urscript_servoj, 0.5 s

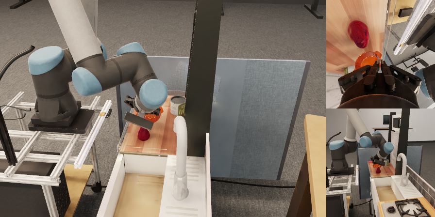R joints -223 -76 131 -97 -71 47, 311 4 71, -28 72 -64, -92 -1 40, 6. Camera 490 -933 668, -9 84 -53, 99 10 0
servoj([-3.8956, -1.3330, 2.2787, -1.6849, -1.2339, 0.8282])
rq_move(238)

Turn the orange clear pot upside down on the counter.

servoj([-3.9026, -1.3093, 2.2832, -1.7032, -1.2295, 0.8198])
rq_move(254)
